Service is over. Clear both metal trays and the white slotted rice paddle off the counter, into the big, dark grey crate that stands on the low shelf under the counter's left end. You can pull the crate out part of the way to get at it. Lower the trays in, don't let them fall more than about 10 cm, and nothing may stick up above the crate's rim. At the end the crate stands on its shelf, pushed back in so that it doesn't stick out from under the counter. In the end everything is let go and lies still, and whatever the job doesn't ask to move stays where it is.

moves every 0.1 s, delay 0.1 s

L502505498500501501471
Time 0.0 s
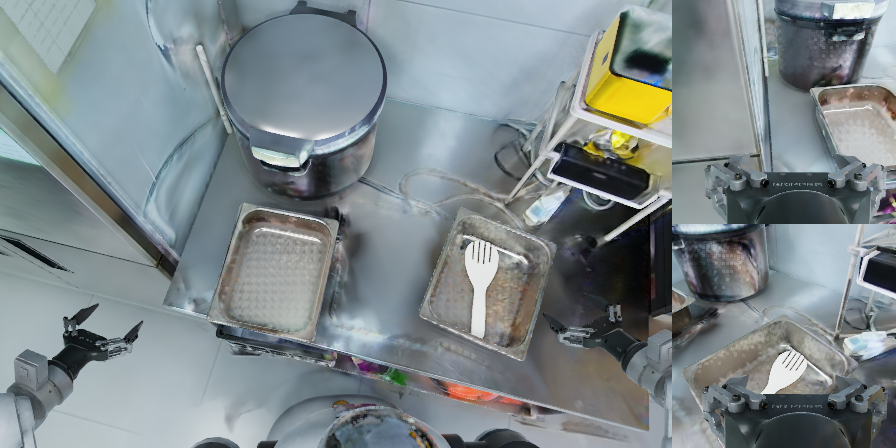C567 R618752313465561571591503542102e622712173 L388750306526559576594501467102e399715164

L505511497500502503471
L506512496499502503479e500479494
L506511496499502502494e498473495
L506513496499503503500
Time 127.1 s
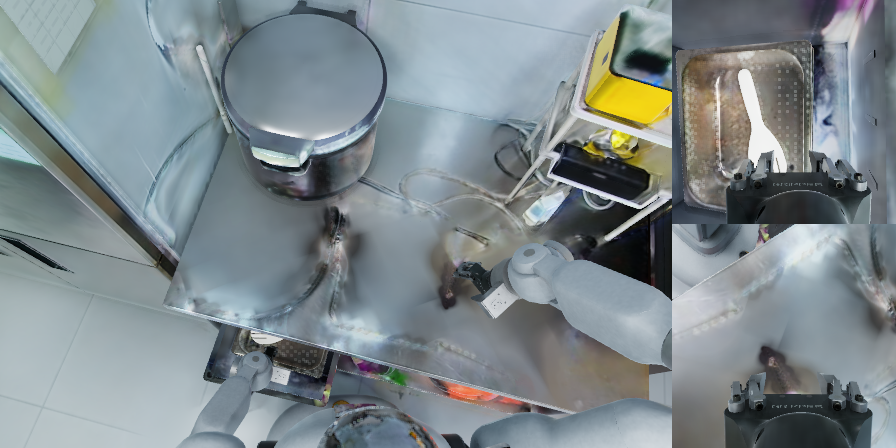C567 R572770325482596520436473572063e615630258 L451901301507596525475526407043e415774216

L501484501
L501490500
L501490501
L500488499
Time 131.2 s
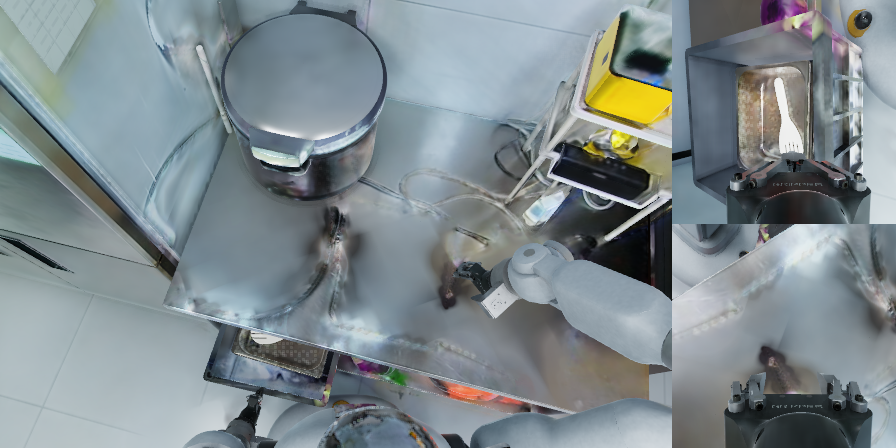C567 R572770325482596520436473572063e615630258 L447876276514578560481562424000e403748181

L497503483505500499500
L497502485505499498500
L496505485505499498500
L496507485506500498500
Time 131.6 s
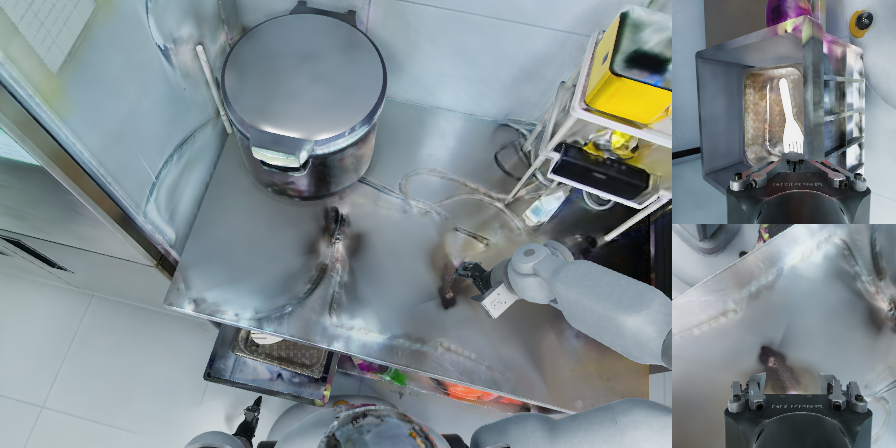C567 R572770325482596520436473572063e615630258 L446876270516572567483569429000e405746177

L496509484507500498500
L496510482507500499500
L498510483505500499500
L499512489505500498500
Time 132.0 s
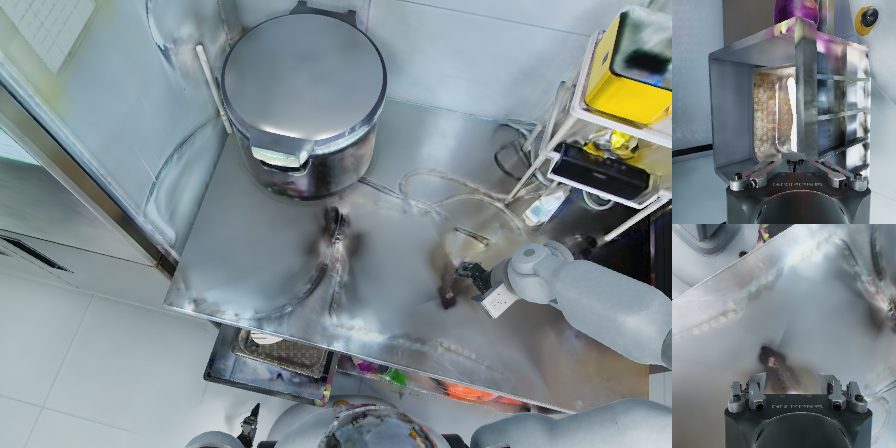C567 R572770325482596520436473572063e615630258 L445879265517564575485577437000e409748175

L500514493507500498500
L499516492507500498500
L499518489506500498500
L498516491505500499500
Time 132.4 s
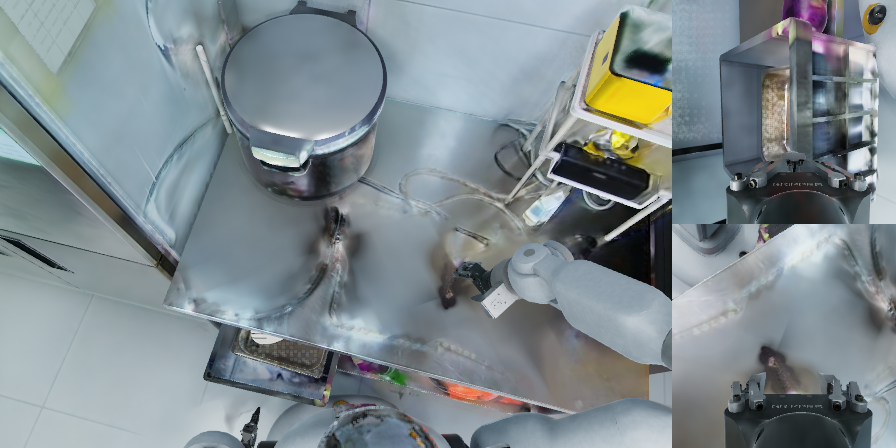C567 R572770325482596520436473572063e615630258 L445883263518555582488584447000e415754177

L500516496504500499500
L502515502504501499500
L503514506504501499500
L503514505503500499500
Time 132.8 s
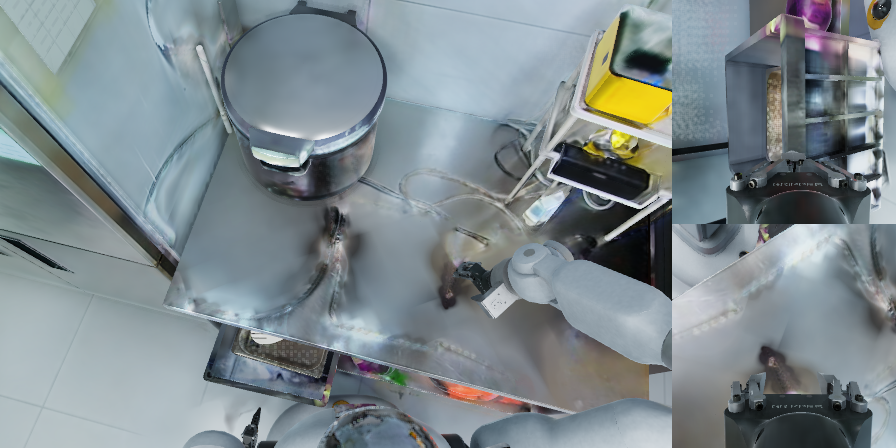C567 R572770325482596520436473572063e615630258 L445888264519548586489588453000e421762182

L503515504503500499500
L504514504504500499500
L502512502
L503508504
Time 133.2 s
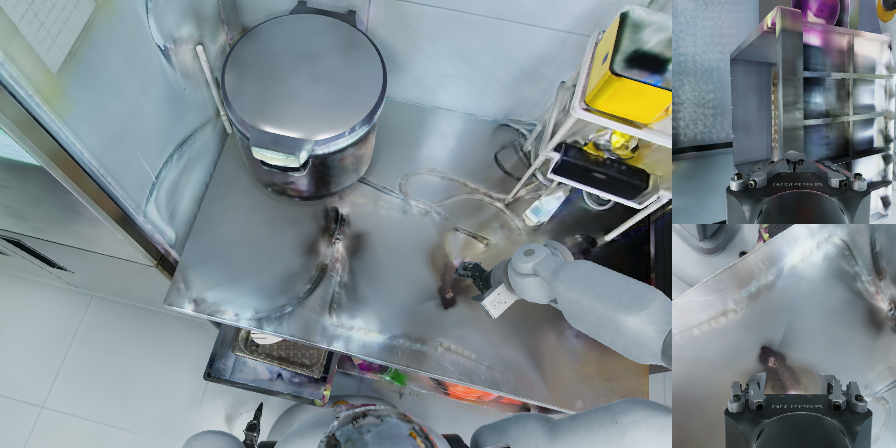C567 R572770325482596520436473572063e615630258 L445892268519542588490591459000e427769189

L504503509
L507500514
L506499510
L504498507
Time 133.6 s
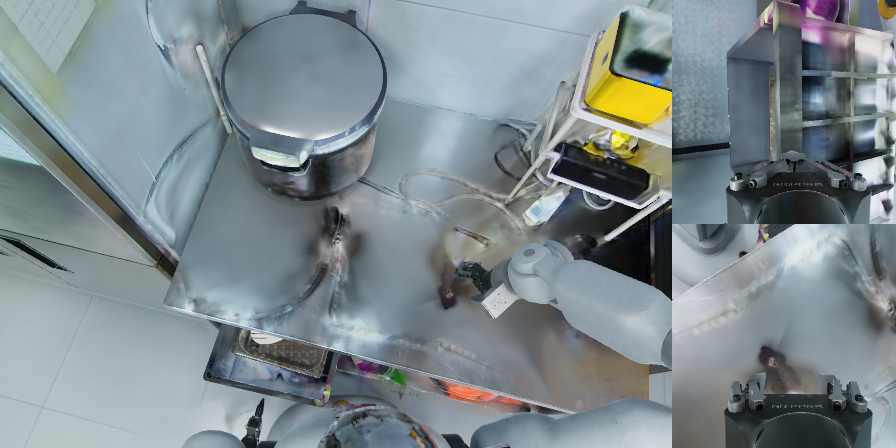C567 R572770325482596520436473572063e615630258 L446894271519543588490590458000e428770192

L504499506
L504498508e496501505
L503498508e495501506
L504498510
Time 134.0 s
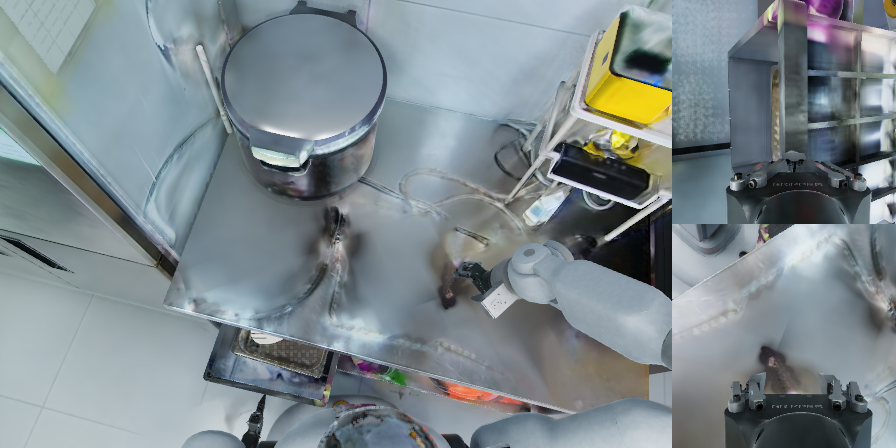C567 R572770325482596520436473572063e615630258 L447894273519543588490590458000e427770192

L505497514
L507495519
L508493523503501499500
L507493522503501499500
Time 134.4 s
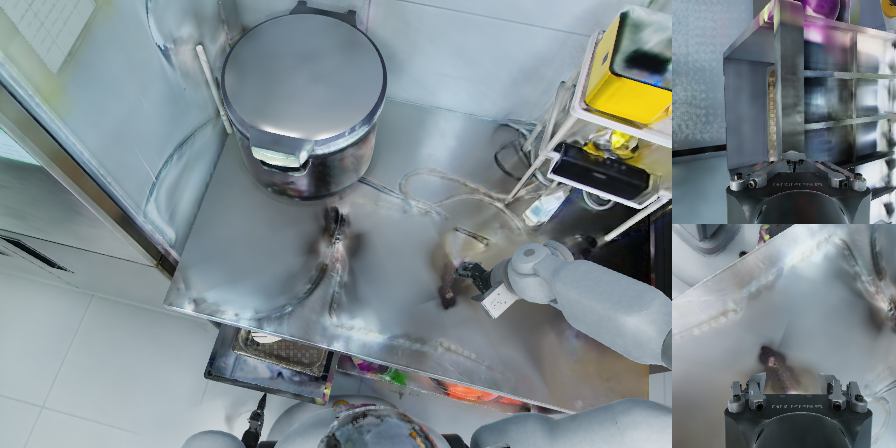C567 R572770325482596520436473572063e615630258 L448895275519545587490589456000e426770193

L506494522
L507494521
L508494523
L508494525
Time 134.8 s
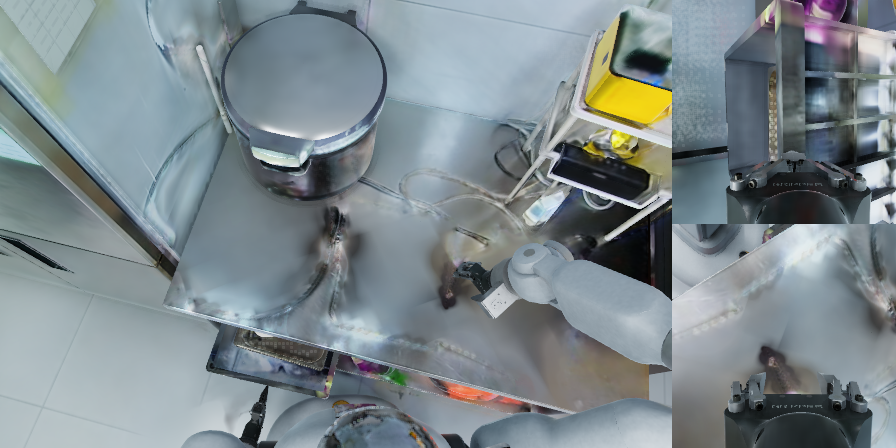C567 R572770325482596520436473572063e615630258 L449894280520545587490589456000e425771195

L508493525503500499500
L507493520
L508494519
L508496521
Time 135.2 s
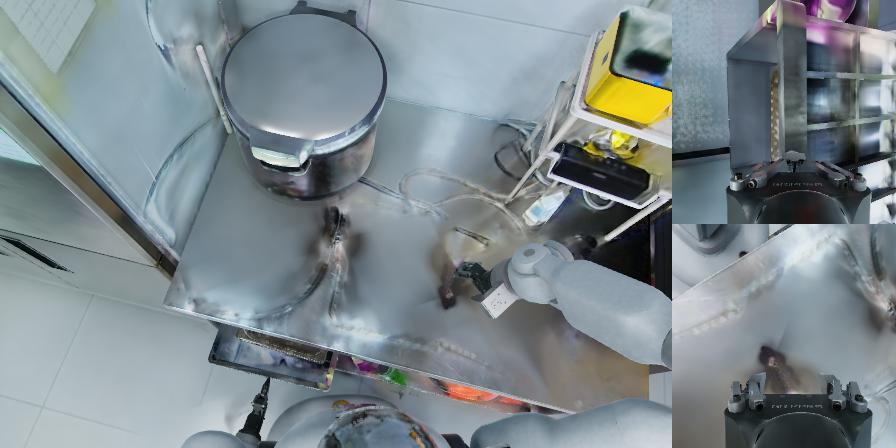C567 R572770325482596520436473572063e615630258 L450894286520544588490590457000e426772197

L509495524
L510494525
L510494523
L510494522e498503511
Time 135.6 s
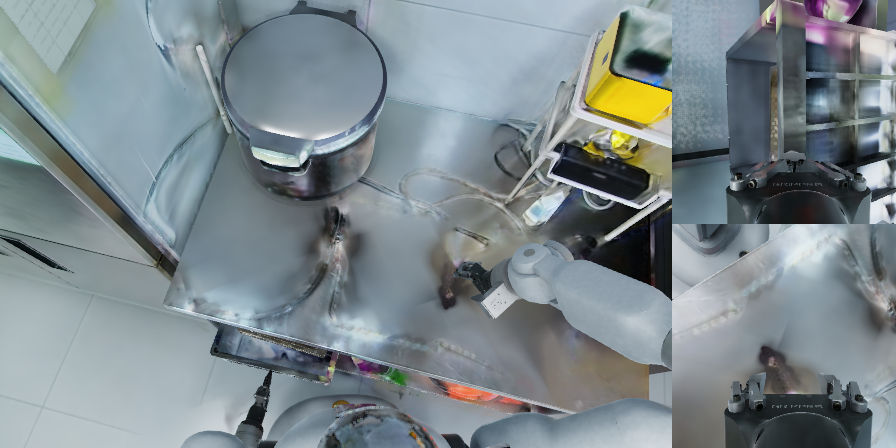C567 R572770325482596520436473572063e615630258 L451894292520544588490590457000e426773199

L509494522e497503511
L509494523
L507494522
L508494522
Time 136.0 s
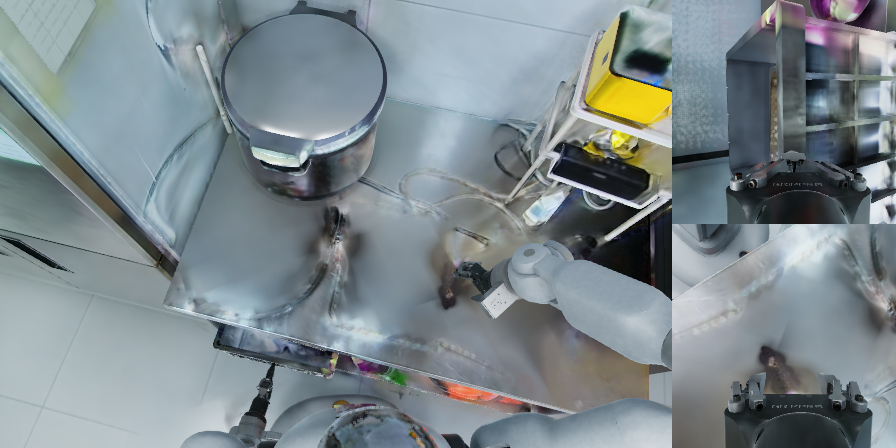C567 R572770325482596520436473572063e615630258 L453894297520544588490590457000e425774203

L509494523
L509494524
L509494522
L508494520
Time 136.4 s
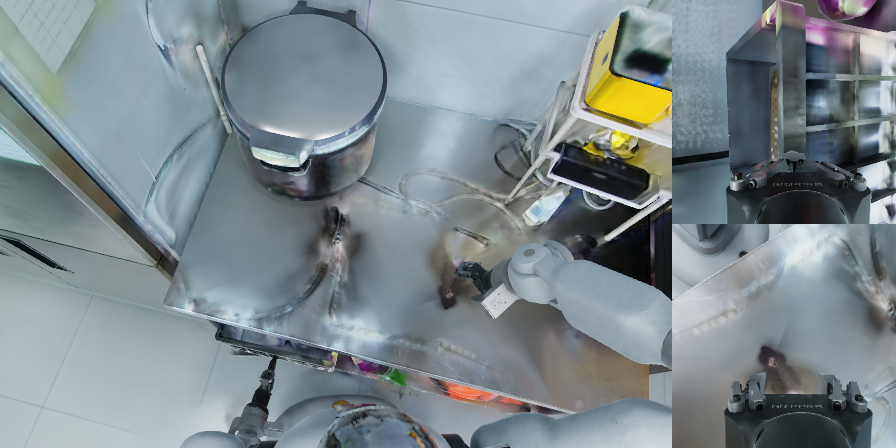C567 R572770325482596520436473572063e615630258 L454894304520544588490590457000e426775205

L507495515
L507495515
L508495515
L508495516
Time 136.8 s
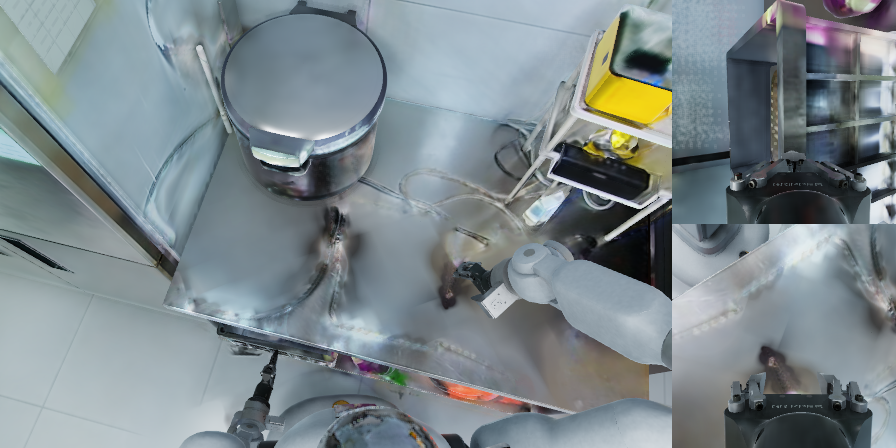C567 R572770325482596520436473572063e615630258 L455894307520544588490590457000e427776207

L508495516
L507495515
L507495513e497501509
L506495512e497501509
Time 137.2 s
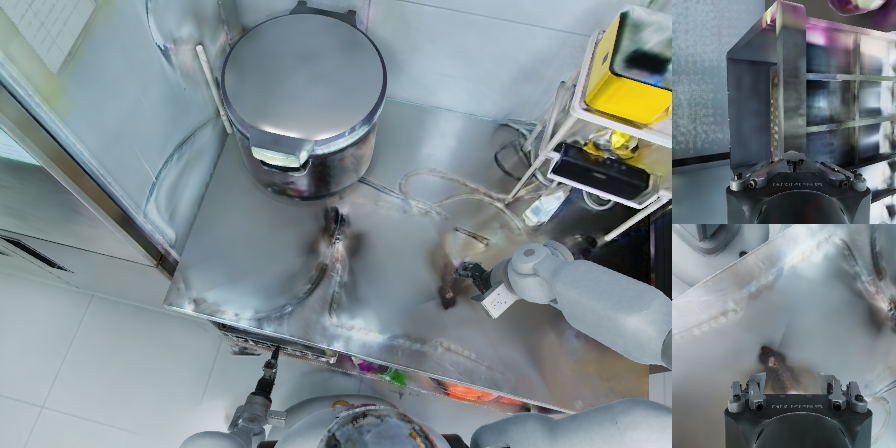C567 R572770325482596520436473572063e615630258 L456894311520544588490590457000e427777209

L506494512
L505495512
L505495512
L505495512
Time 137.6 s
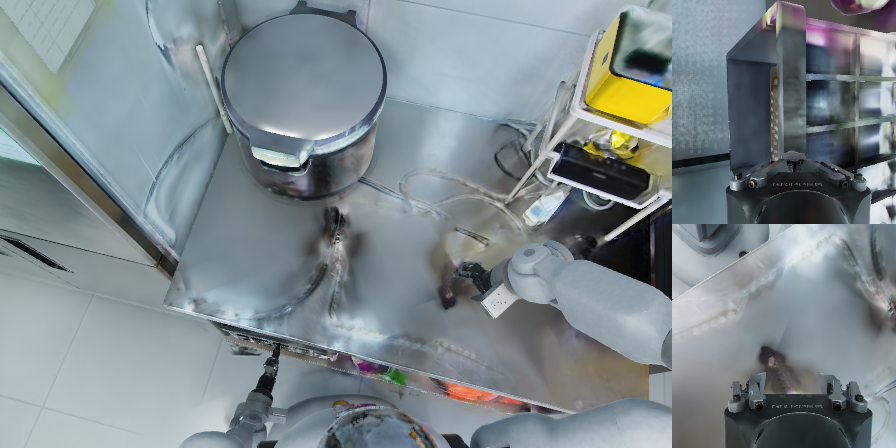C567 R572770325482596520436473572063e615630258 L456894313520544588490590458000e426777211

L506495512
L506495512
L506495512
L506495512
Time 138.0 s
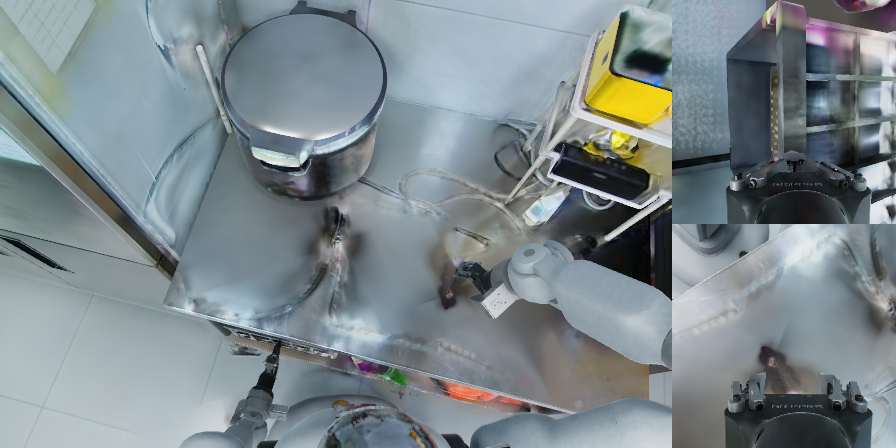C567 R572770325482596520436473572063e615630258 L457894315520544588490590458000e427777212

L506495512
L506495512
L506495510
L505495508
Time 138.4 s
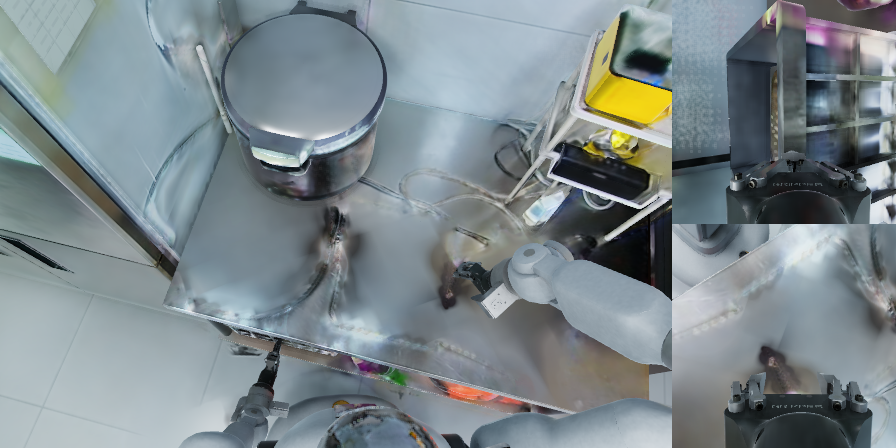C567 R572770325482596520436473572063e615630258 L457894317520544588490590458000e427778213

L505495506
L505495506
L504495506
L504496505
